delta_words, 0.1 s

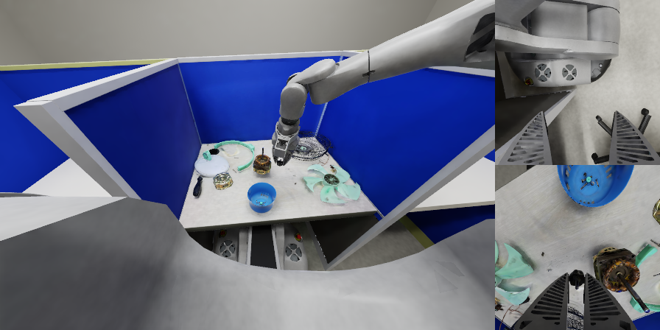R 142 436 515, 4 97 25, -92 -7 38, 28. L -246 634 78, 1 99 16, -6 16 -99, 119. Base. Head 4 42. Camera 556, -2 66 75, 100 3 0

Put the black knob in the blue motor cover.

R left 28 up 1 near 43 tipnear 4 tipleft 1 close 4 L right 0 tipaway 0 B500500500 E500500
